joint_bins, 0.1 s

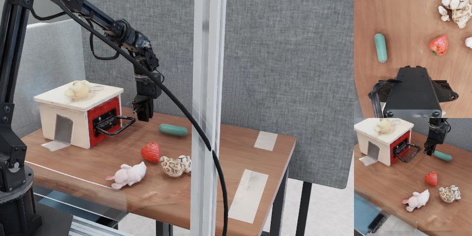R joints -1 22 7 2 54 82, 380 -2 85, 12 1 -99, -99 -9 -12, 9. Camera -292 -442 402, 82 44 -38, 47 -88 0

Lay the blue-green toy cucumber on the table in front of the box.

128 130 127 128 129 128 59
